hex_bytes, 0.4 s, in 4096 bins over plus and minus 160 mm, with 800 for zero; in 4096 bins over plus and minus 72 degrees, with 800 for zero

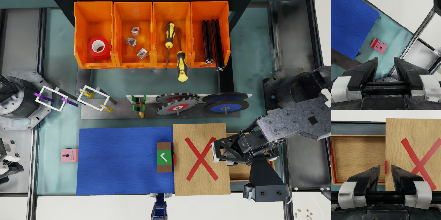R 198 545 -49, 0 94 -34, -100 -1 -3, 23. L -333 444 -71, 15 97 -21, -82 0 -57, 32. Camera 682, 2 99 16, 100 -2 0

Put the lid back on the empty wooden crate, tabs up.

7C27FE8B88008008009AF80080080080080080071B
